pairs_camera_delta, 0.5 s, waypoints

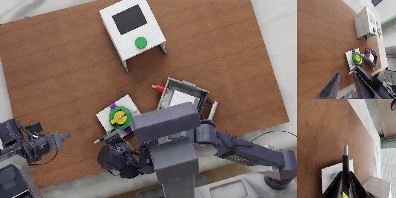R -128 121 1237, -41 -45 79, -34 -73 -59, 12. L -261 116 1148, 52 -22 82, 77 -29 -57, 26. Camera 1342, 0 -15 -99

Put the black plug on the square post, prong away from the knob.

R: position x=+0 y=+5 z=+10 rotation rx=+2.8 ry=+2.4 rz=-1.9 grip=-12 | L: position x=+0 y=+0 z=+0 grip=+1
